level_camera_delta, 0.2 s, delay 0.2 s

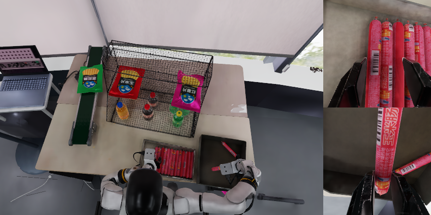R 376 1026 175, 7 98 20, -19 -18 97, 16. L -18 1079 225, 29 75 60, 96 -26 -13, 42. Camera 1113, 1 90 44, 100 -1 0

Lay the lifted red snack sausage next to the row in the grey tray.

R497495503503500503484 L499480503502505489501
